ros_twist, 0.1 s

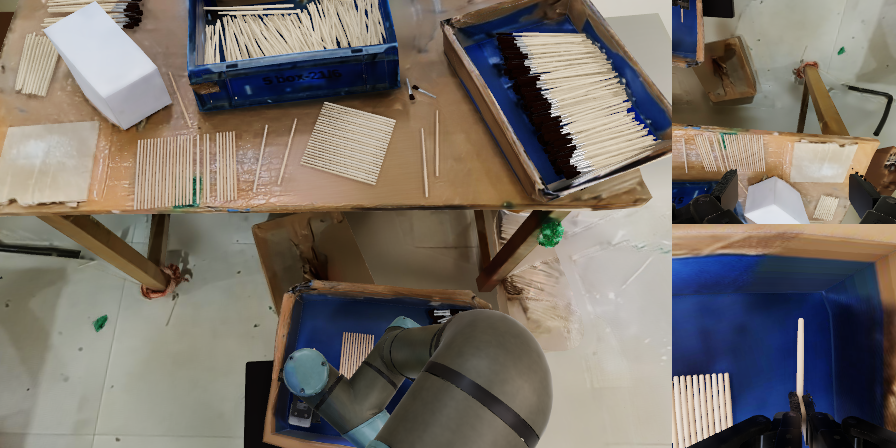R 268 87 56, 2 5 -100, 27 96 5, 5. L 375 435 676, 49 0 -87, 0 100 1, 88. Camera 181 35 1177, 38 -4 -92, -11 -99 0

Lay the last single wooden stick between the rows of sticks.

right_twist: {linear: {x: 0.017, y: 0.005, z: 0.210}, angular: {x: 0.00, y: 0.00, z: 0.00}}
right_gripper: {position: 0.000}
left_twist: {linear: {x: 0.000, y: 0.000, z: 0.000}, angular: {x: 0.00, y: 0.00, z: 0.00}}
left_gripper: {position: 0.088}
